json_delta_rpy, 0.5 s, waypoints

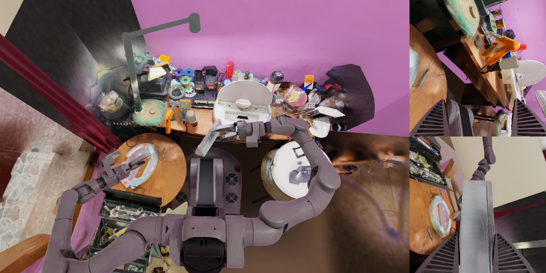R 425 -43 426, -6 97 -24, 34 25 91, 59. L 336 331 283, 61 -66 -44, 15 -45 88, 113. Camera 41 -7 1407, 36 1 -93, 2 -100 -1

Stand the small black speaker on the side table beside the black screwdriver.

{"right": {"position": {"x": 68.2, "y": -59.5, "z": -14.2}, "rotation": {"roll": -15.9, "pitch": 17.4, "yaw": -14.4}, "grip": 0.15}, "left": {"position": {"x": 16.1, "y": 132.6, "z": -72.8}, "rotation": {"roll": 32.1, "pitch": 2.5, "yaw": 14.9}, "grip": 0.98}}
